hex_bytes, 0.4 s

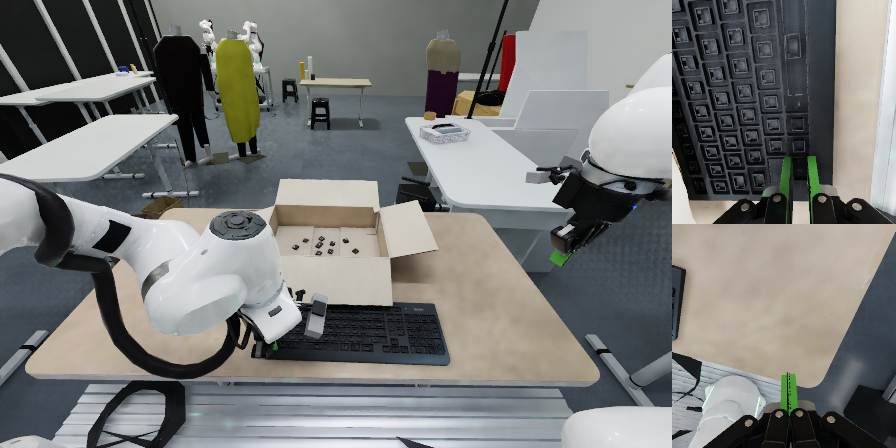R 452 361 366, 0 100 0, 94 0 34, 0. L -131 550 289, 0 100 6, -3 6 -100, 14. Camera 574, 1 61 79, 100 -2 0

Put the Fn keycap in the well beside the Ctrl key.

800800800800800800FEC8037FF7F7800800800A9F
